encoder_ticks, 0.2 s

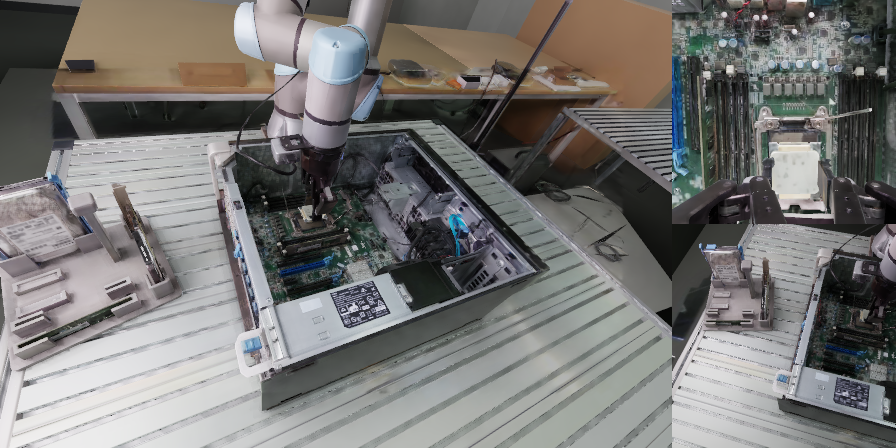R joints 56 -100 143 -133 -90 -124, 333 -64 62, 0 0 -100, -100 1 0, 40. Camera 727 -264 500, -57 38 -73, 39 91 18
2681,906,3677,532,1024,642,40

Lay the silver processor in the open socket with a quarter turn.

2679,914,3683,516,1024,640,0
